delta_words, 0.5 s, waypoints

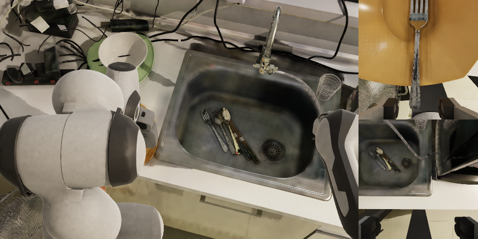R 403 876 385, 0 100 7, 97 2 -26, 78. L -167 1101 466, -8 90 -43, 99 2 -14, 41. Camera 1415, 0 89 46, 100 0 0

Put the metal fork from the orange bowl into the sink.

R open 1 L left 10 down 10 near 20 tipnear 1 cw 2 tipright 1 open 4
